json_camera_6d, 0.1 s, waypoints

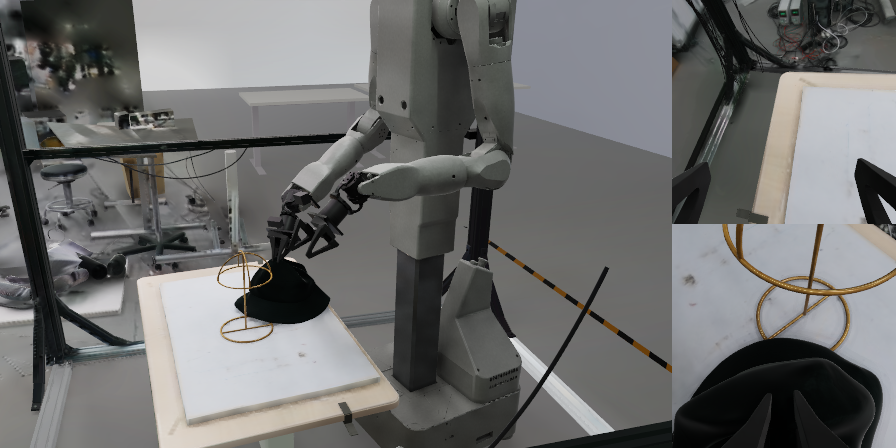R -188 111 1916, -24 89 -40, -94 -11 31, 13. L -83 62 1472, -64 73 -23, -48 -14 87, 89. Base. Camera 937, 0 -94 -34
{"right": {"position": [-0.188, 0.111, 1.916], "rotation": [-0.229, -0.451, -0.863, -0.944, -0.113, 0.310], "gripper": 0.013}, "left": {"position": [-0.083, 0.062, 1.472], "rotation": [-0.602, -0.666, -0.441, -0.478, -0.142, 0.867], "gripper": 0.089}, "base": [0.000, 0.000, 0.000]}

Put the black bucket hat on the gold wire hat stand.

{"right": {"position": [-0.188, 0.111, 1.916], "rotation": [-0.232, -0.450, -0.862, -0.944, -0.111, 0.311], "gripper": 0.000}, "left": {"position": [-0.083, 0.062, 1.471], "rotation": [-0.602, -0.666, -0.442, -0.479, -0.142, 0.866], "gripper": 0.089}, "base": [0.000, 0.000, 0.000]}
